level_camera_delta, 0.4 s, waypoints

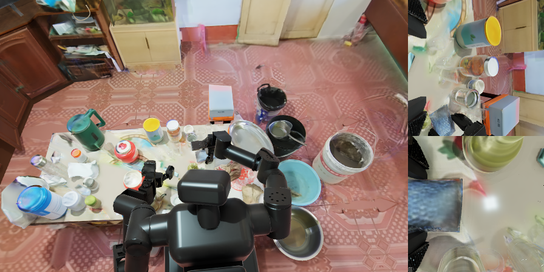R -22 1328 617, -28 96 3, -25 -10 96, 72. L -241 1113 470, 8 58 81, 100 -1 -9, 82. Camera 1335, -2 87 50, 100 2 0

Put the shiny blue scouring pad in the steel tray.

R511455501499505500485
